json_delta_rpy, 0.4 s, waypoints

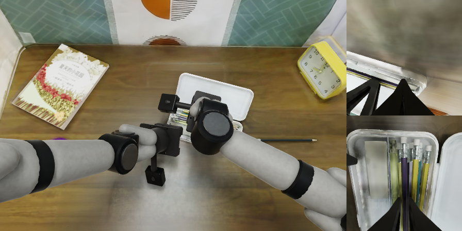R 465 55 27, 18 6 -98, 96 -24 16, 10. L 428 122 27, 44 -40 -80, 26 91 -32, 0. Camera 201 138 664, 40 -2 -92, 0 -100 3

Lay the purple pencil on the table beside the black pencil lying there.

{"right": {"position": {"x": 0.3, "y": 0.0, "z": -4.1}, "rotation": {"roll": 0.2, "pitch": 0.1, "yaw": -0.1}}, "left": {"position": {"x": -1.7, "y": 0.9, "z": -1.9}, "rotation": {"roll": 0.5, "pitch": 0.5, "yaw": 0.3}}}
